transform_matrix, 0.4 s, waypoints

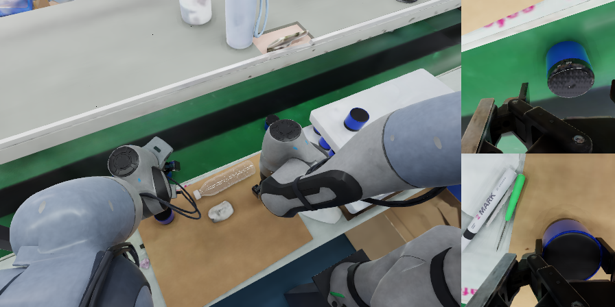R 367 -211 65, -2 -1 -100, -24 97 -1, 60. L 598 94 61, 37 -14 -92, 30 95 -2, 88. Camera 138 40 852, 45 -22 -87, -43 -90 0
right matrix: -0.969 -0.245 -0.021 0.367 -0.244 0.970 -0.013 -0.211 0.023 -0.008 -1.000 0.065; gripper: 0.060
left matrix: -0.878 0.304 0.369 0.598 0.273 0.952 -0.136 0.094 -0.392 -0.019 -0.920 0.061; gripper: 0.088

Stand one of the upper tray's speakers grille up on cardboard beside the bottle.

right matrix: -0.968 -0.252 -0.013 0.370 -0.252 0.968 0.001 -0.208 0.013 0.004 -1.000 0.064; gripper: 0.020
left matrix: -0.865 0.323 0.384 0.602 0.294 0.946 -0.133 0.101 -0.407 -0.002 -0.914 0.061
